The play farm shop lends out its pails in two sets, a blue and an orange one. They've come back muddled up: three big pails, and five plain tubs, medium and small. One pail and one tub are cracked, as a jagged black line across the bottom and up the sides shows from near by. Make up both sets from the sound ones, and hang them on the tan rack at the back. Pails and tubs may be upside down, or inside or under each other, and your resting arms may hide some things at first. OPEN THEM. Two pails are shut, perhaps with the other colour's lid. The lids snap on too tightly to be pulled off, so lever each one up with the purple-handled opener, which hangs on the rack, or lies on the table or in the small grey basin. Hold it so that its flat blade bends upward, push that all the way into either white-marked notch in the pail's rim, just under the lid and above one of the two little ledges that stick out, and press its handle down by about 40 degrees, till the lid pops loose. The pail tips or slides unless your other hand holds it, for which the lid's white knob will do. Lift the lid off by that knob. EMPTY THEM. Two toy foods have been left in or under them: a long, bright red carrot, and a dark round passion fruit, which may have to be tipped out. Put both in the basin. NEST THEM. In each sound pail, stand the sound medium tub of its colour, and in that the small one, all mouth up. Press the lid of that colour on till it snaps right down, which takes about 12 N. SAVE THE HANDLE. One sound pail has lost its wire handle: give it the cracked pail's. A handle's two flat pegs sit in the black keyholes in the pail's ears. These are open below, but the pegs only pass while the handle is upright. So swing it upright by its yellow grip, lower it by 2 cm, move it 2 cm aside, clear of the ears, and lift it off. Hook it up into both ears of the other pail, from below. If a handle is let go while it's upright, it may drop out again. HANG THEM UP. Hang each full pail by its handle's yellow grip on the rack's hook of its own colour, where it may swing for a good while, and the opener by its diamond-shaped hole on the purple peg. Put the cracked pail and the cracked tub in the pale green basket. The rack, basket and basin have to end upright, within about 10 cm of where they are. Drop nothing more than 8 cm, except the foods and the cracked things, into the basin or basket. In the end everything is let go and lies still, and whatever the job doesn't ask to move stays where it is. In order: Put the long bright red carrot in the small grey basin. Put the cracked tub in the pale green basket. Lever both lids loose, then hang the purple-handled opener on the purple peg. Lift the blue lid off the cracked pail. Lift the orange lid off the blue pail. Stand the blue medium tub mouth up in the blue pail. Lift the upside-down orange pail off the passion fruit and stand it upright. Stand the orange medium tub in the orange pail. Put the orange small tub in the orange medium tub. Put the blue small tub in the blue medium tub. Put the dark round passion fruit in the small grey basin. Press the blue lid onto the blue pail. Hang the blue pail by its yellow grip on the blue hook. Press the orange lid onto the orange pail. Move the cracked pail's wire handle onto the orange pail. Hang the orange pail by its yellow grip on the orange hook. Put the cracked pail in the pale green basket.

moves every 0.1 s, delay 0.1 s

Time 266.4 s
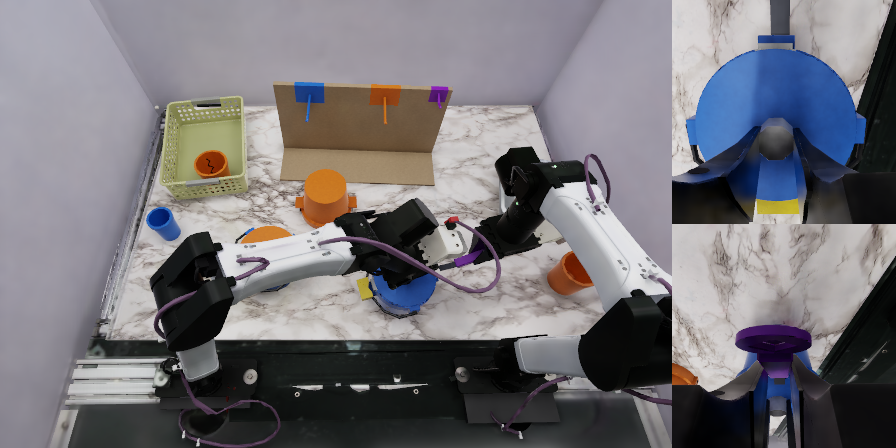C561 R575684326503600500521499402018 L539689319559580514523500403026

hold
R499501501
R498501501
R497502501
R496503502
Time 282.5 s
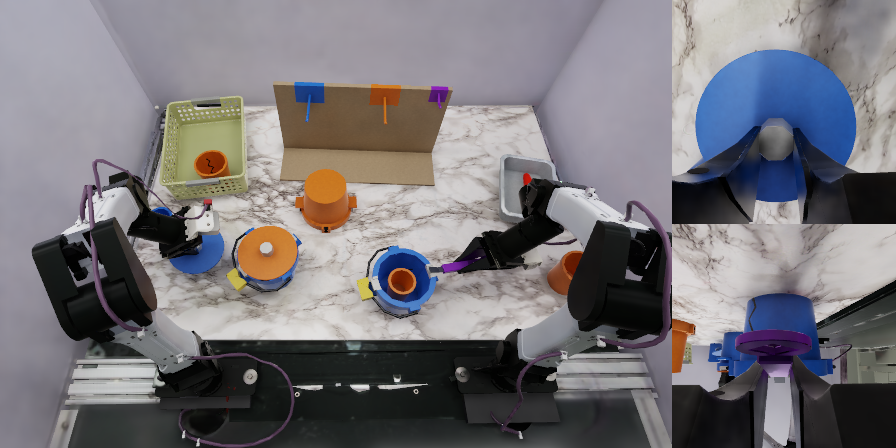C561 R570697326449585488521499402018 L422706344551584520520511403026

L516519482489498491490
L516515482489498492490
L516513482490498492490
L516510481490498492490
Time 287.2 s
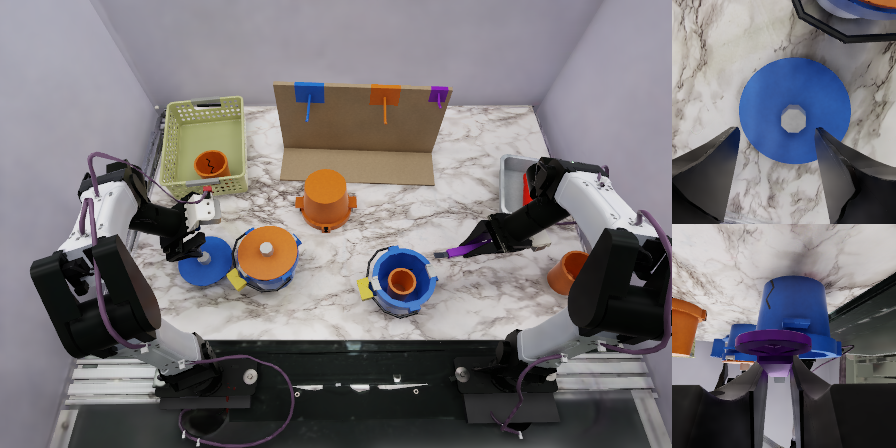C561 R568686332455589493527506404018 L429691342553582522527509404062

R482493507498500486490 L528476487492488494500
R483496511499501485490 L528477489493486494500
R482499514499502484490 L530477491493486495500
R477498520500500482490 L537473491495485495500
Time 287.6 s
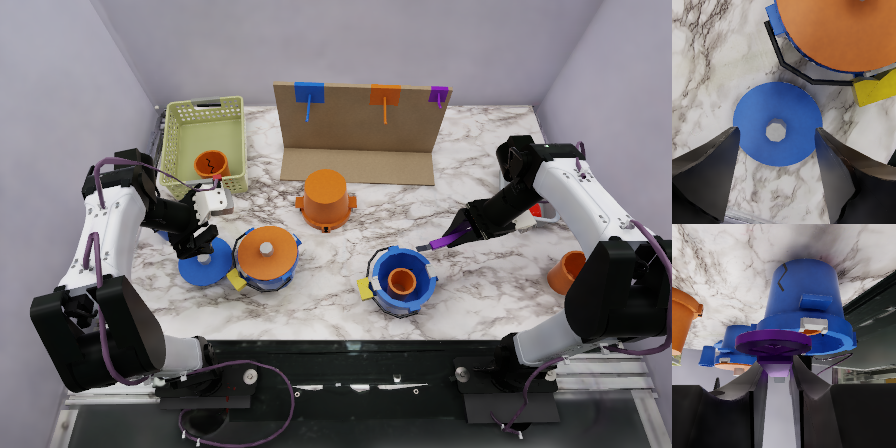C561 R560681335465594494531505405018 L438683339553581525536505407062

R481501517500500485490 L529477494496487496500
R483504518500501484490 L527479495496485497500
R484506518500502482490 L527482498496484498500
R478504523502501481490 L534482498496484499500
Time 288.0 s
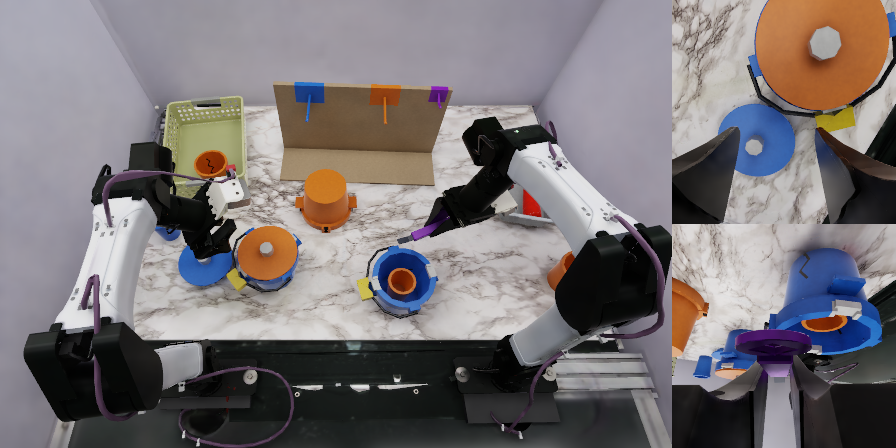C561 R551678340476597495536504407018 L449675336554580527543502410062

R482505519502500484490 L526484501498486500500
R486507517501501484490 L522493504499484500500
R491507516501502483490 L518503507499484500500
R490506518502501483490 L519509507500485500500
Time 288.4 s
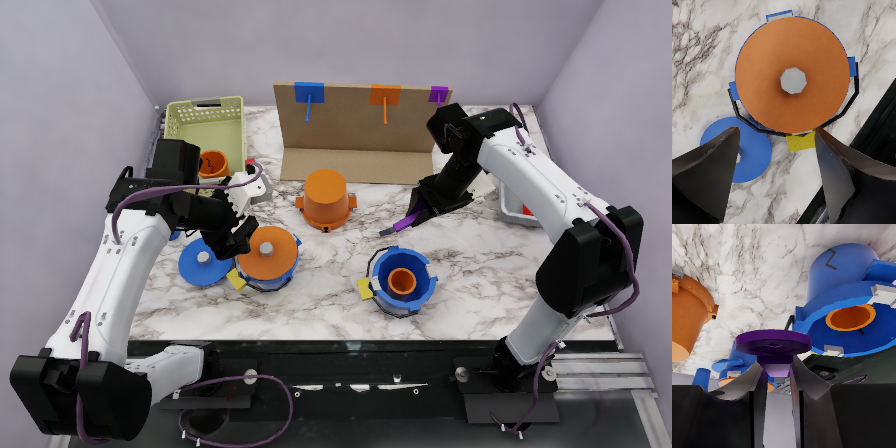C561 R543677346486599498539503408018 L458670334552580531550501414062

R489508515502500485490 L517513505499486500500
R494509511501501486490 L512514506499487500500
R499509510501502487490 L510512508500488500500
R502509508501502489490 L506511508500491500500
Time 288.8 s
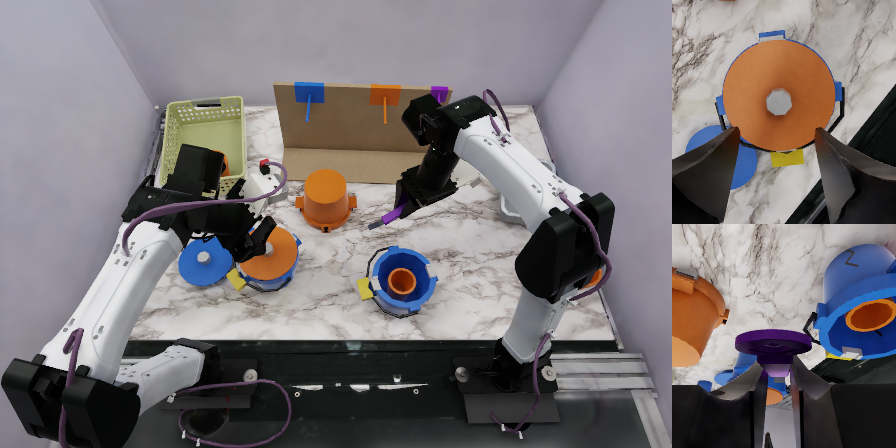C561 R537676350494600500541502409018 L464672333550580534557500418062

R502509507501501490490 L503512508501492500500
R502509507501500490490 L500514507501493500500
R500508509501500490490 L500516507501494501500
R499509509501500489490 L501516506501494501500
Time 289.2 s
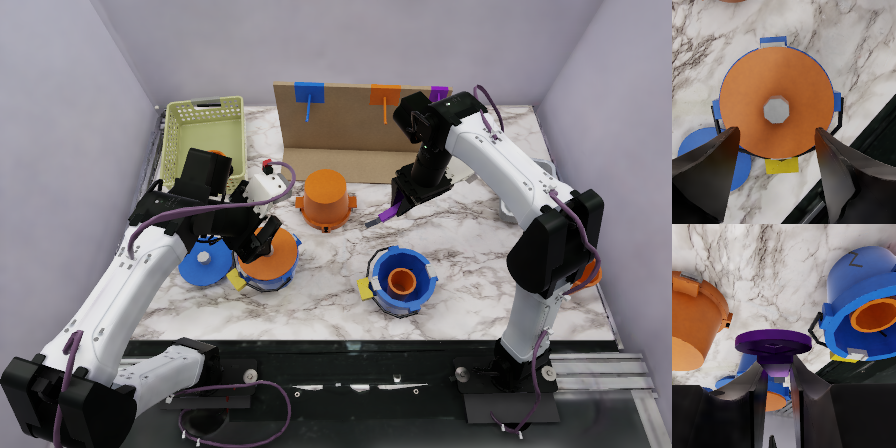C561 R535676351497600501541502409018 L465674333548580536561499420062

R500509508501500490490 L501514507501495501500
R503510505500501491490 L500512507501496500500
R506510504500501492490 L499509507501496500500
R507509504500501492490 L499508507501497500500
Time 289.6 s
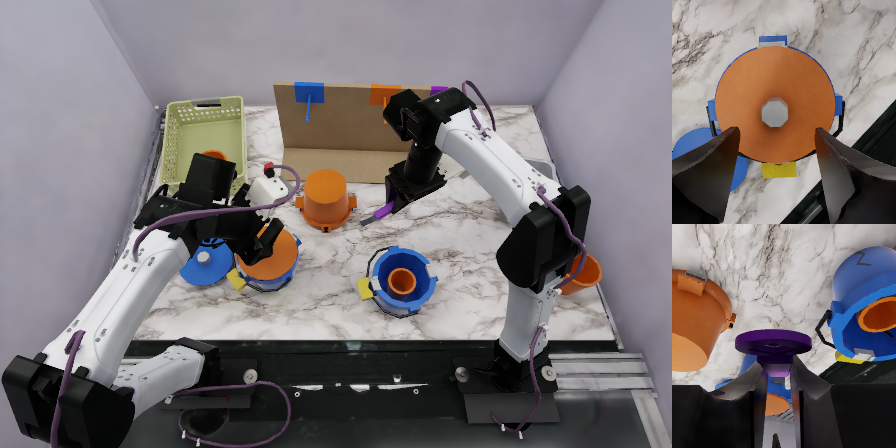C561 R534676352500600501542501409018 L465676333548580537562500421062

R507509505501501493490 L499508506501497500500
R506509505501501493490 L499508505501497501500
R506510504501501494490 L499507505
R505510504500501494490 L499504504
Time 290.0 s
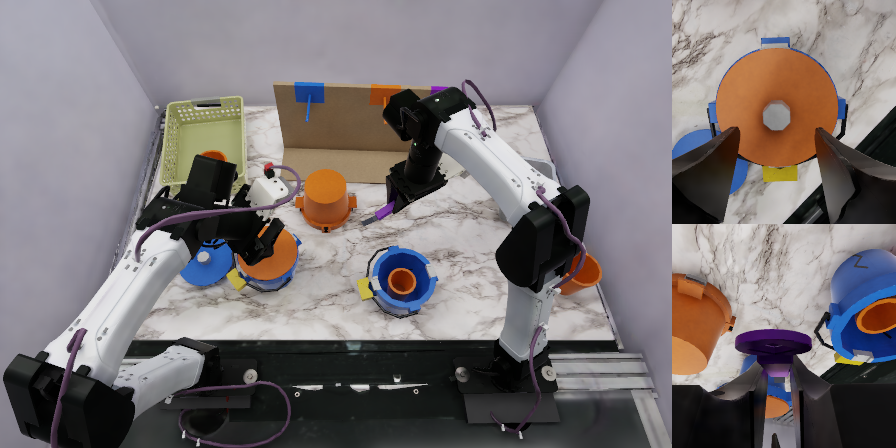C561 R534676352502600501542500409018 L465677334547580538563500422062

R504507502500500496490 L500501503
R502505501 L500502501
hold
L501502499
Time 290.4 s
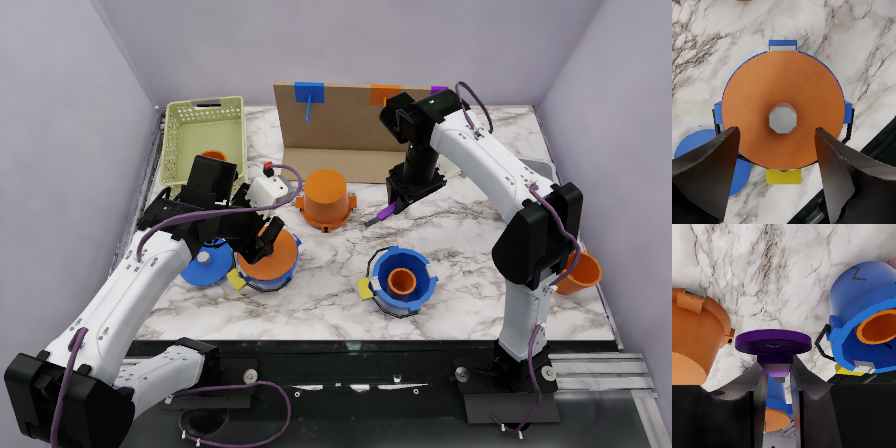C561 R535678353507600501541499409018 L465677335546579540564501424062

L501502498
hold
hold
hold
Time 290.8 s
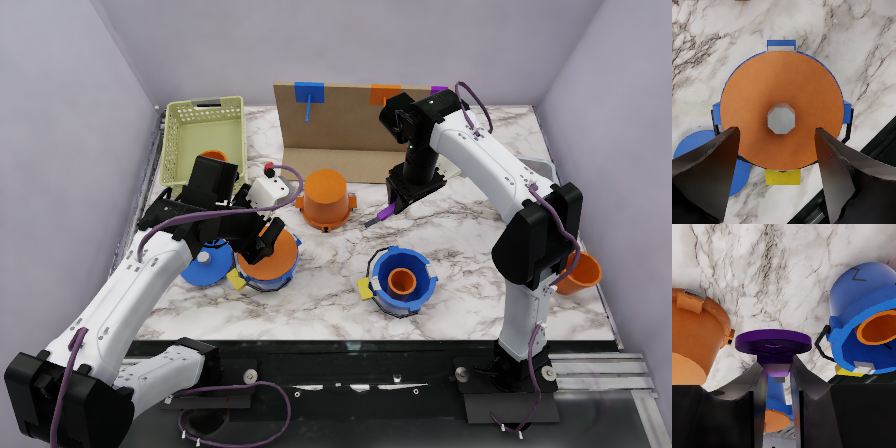C561 R535678353507600502542499409018 L465677335546579540564501423062

hold
L501509500499500500493
L502516500499501500493
L502515500499501500495
L503514502
L503511504
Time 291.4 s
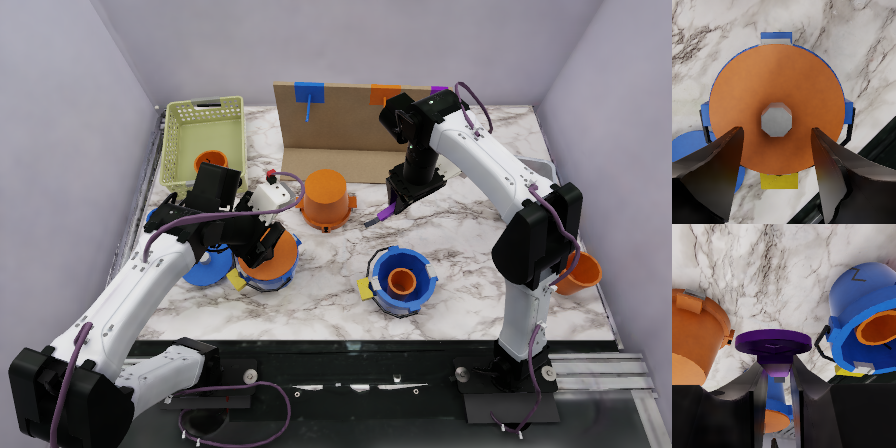C561 R536678353507600501542498409018 L465682334546581538564500423056

L503512504
L503511503
L503508504
R500498500 L503506505
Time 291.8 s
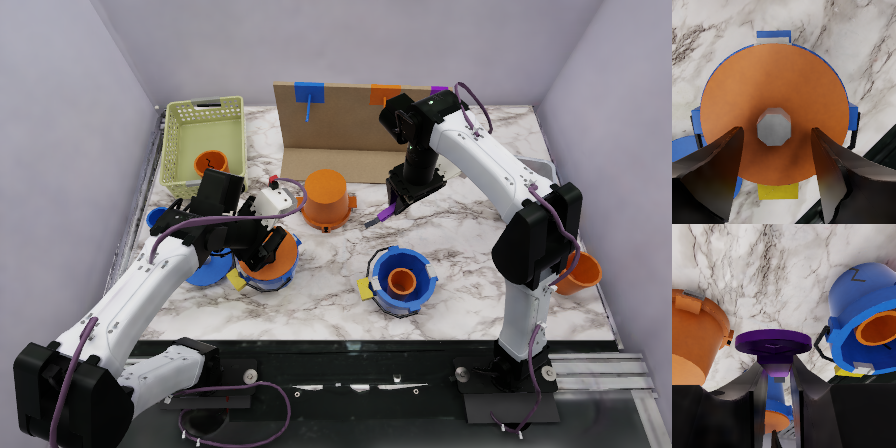C561 R535679353507600501542498409018 L466686334546580538563500423056

L502507504
L501508504
L501507503
L501504503
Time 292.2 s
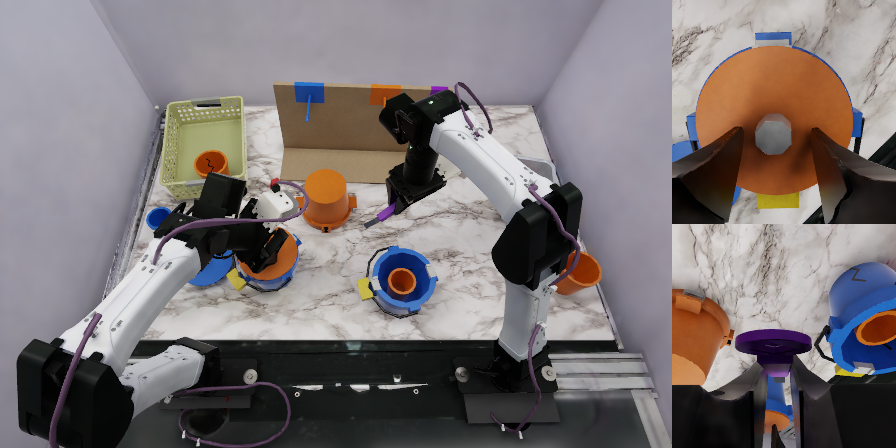C561 R535679353507600501542498409018 L466689334546580538563500423056

L501501504
L501500503
L501500502
hold
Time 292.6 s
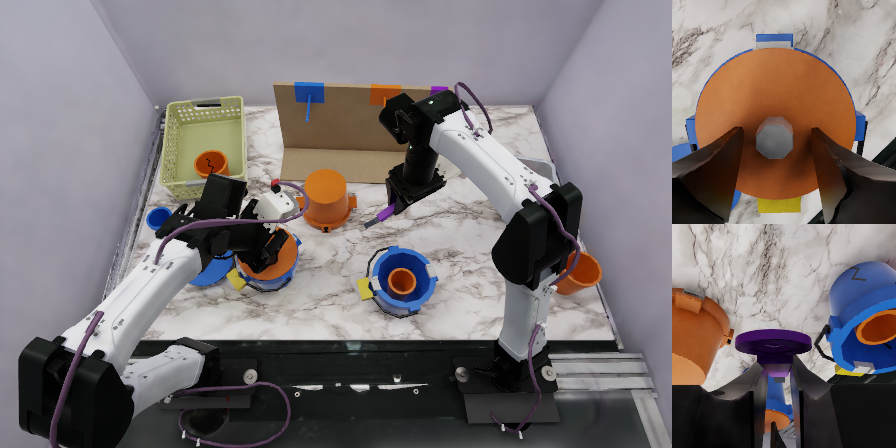C561 R535679353506600501542498409018 L466689335547580539563500423056

hold
hold
hold
hold
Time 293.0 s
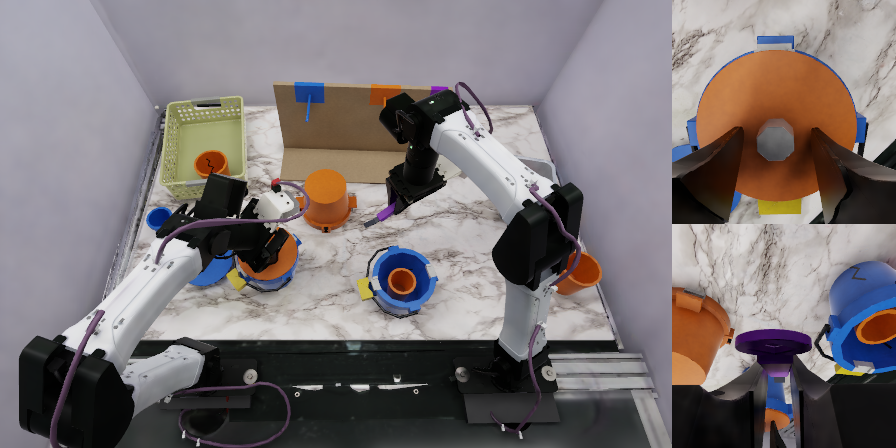C561 R535678353506600501542499409018 L466689335547580539563500423056

hold
hold
L499500500499500500460
L499500500499500500460
L500500500499500500460
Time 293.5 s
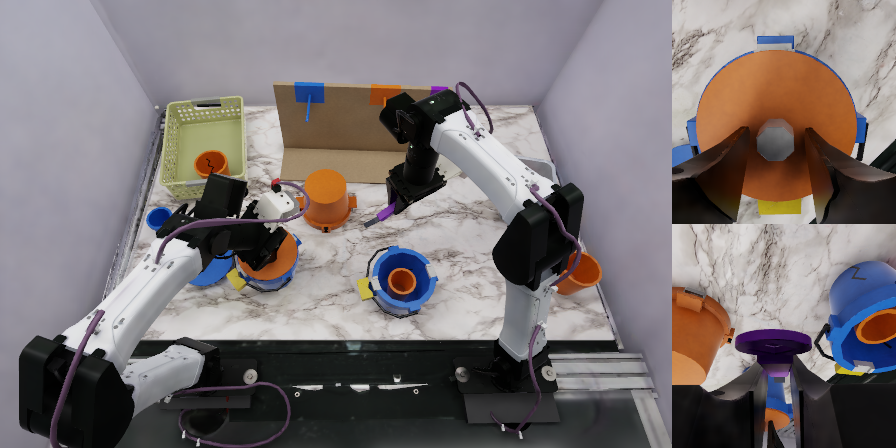C561 R535678353506600501542499409018 L466689335546580538563500423026

L500499500500500500475
L500499500500500500475
L499499500500500500475
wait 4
L500497500
L500494500
L500488500
L500483500
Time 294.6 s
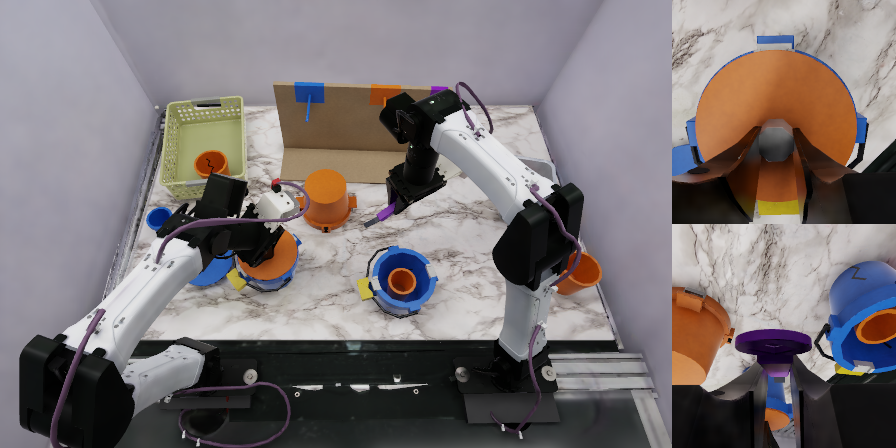C561 R535678353506600501542499409018 L466689335546580538563500423026

L501478500
L502473503
L502469506504500498490
L502467508505500498490
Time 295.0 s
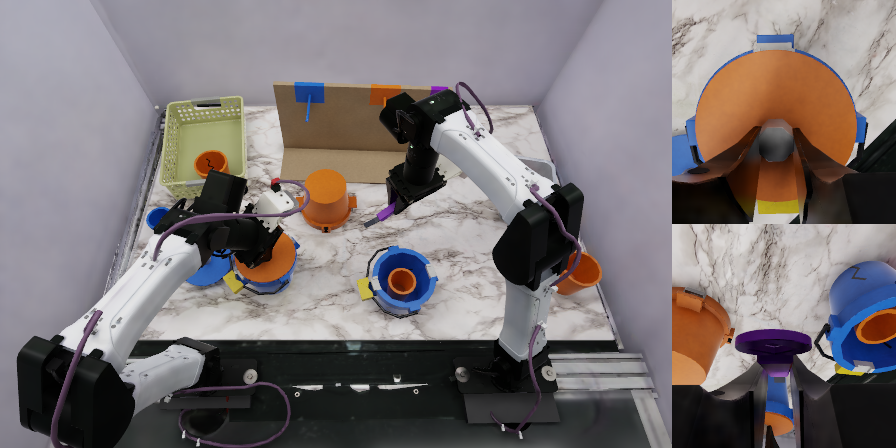C561 R535678353506600501542499409018 L466686333545582535564498423026

L511470507505503498490
L520473505505506498490
L533479504504510498490
L544484502504514497490
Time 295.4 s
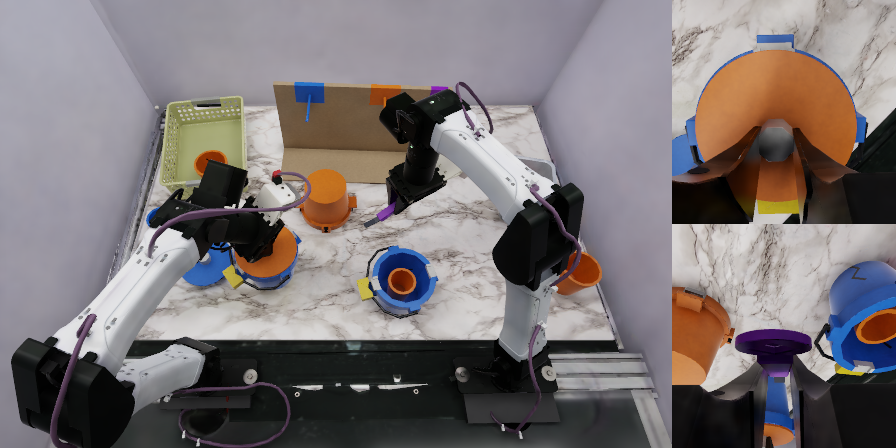C561 R535678353506600501542499409018 L469682333547582533560498420026

L540486503504511497490
L542486504505511496490
L542484507507511495490
L540481511508510495490
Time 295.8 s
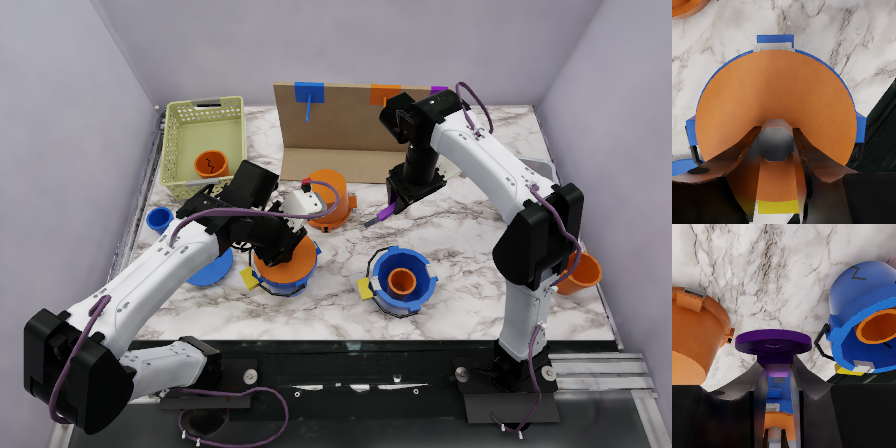C561 R535678353506600501542499409018 L480683329549584522548495412026

L532485513509507494490
L523489514509503494490
L516494513508501494490
L513499512507501495490
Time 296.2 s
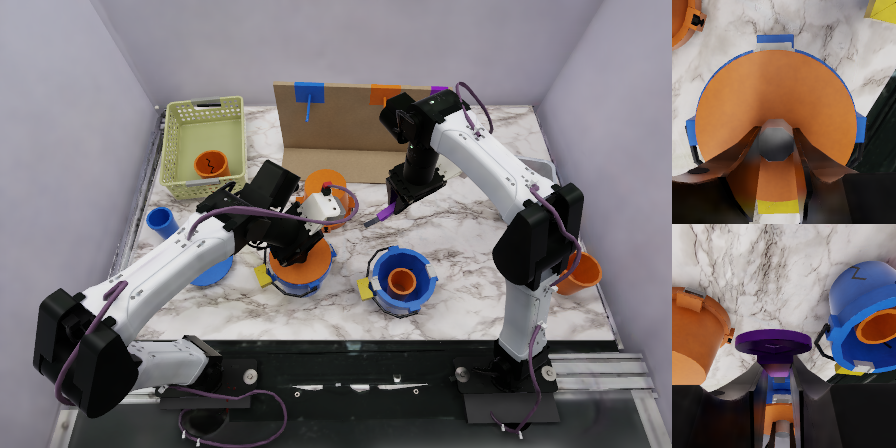C561 R535678353506600501542499409018 L486683330552583521542497409026

L511505510506500495490
L509508507505500496490
L508504506505500496490
L509501508506500496490
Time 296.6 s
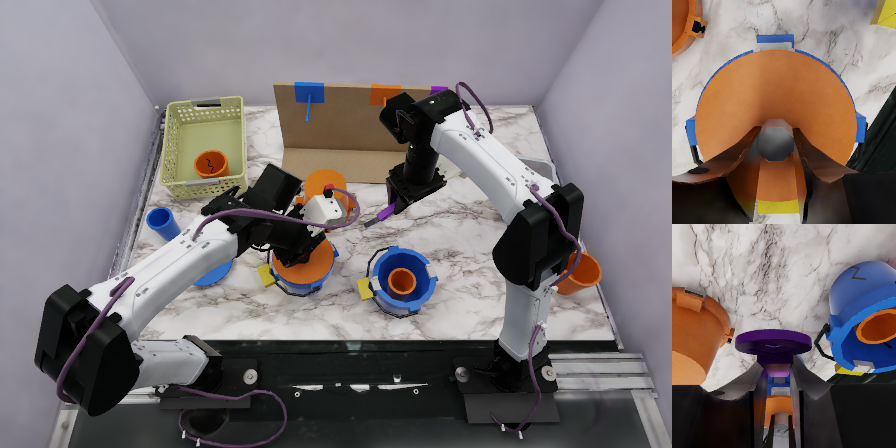C561 R535678353506600501542499409018 L486687330552583521542497409026

L509499509506500496490
L509501508506500496490
L508502507505500496490
L508501507505500496490
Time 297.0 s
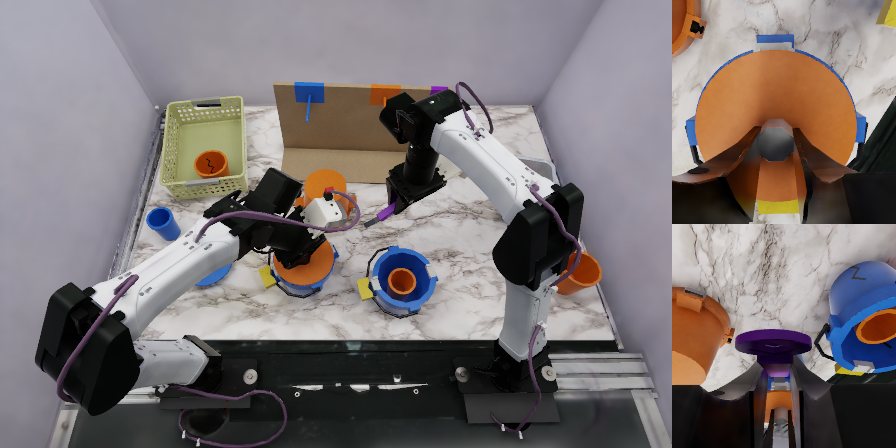C561 R535678353506600501542499409018 L487689331552582522542498409026

L507501506504501496490
L506501504504501497490
L506500503503501497490
L505500503503501498490
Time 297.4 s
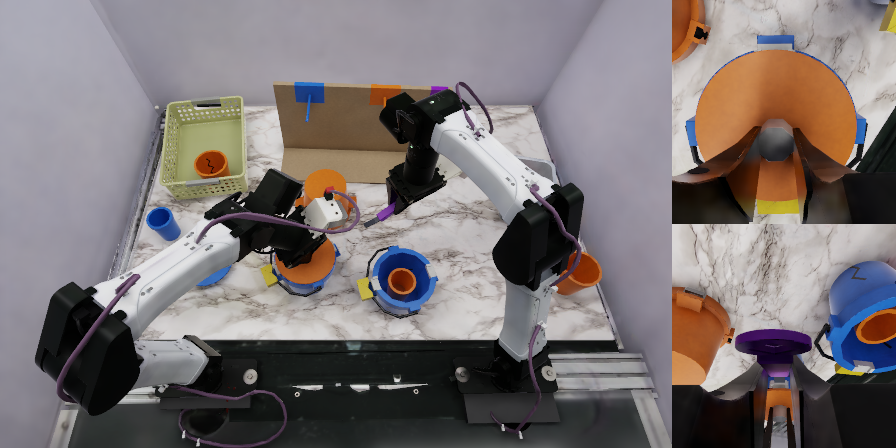C561 R535678353506600501542499409018 L487689332553581524542499409026

L505500502503501498490
L505500502503501498490
L504500502502501498490
L503500501
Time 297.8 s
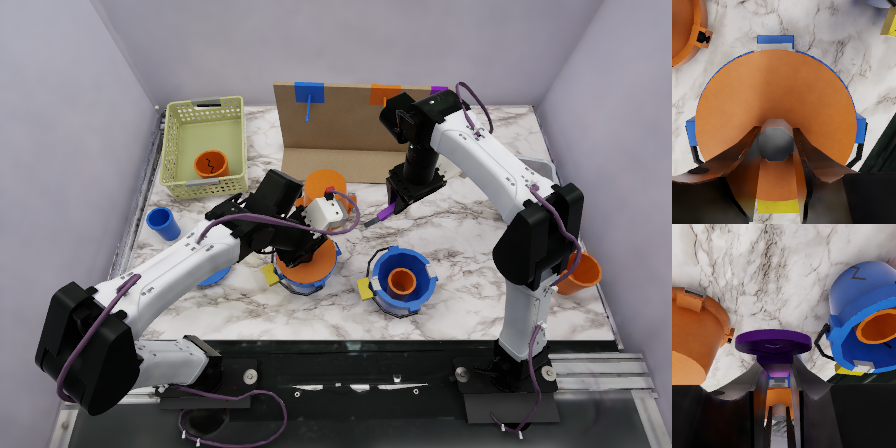C561 R535678353506600501542499409018 L488689332554580525542500409026

L502500500
L502499500
R489504495499500501490 L502499500
R480507491499501503490
R480508491498501503490
R477510491498501504490
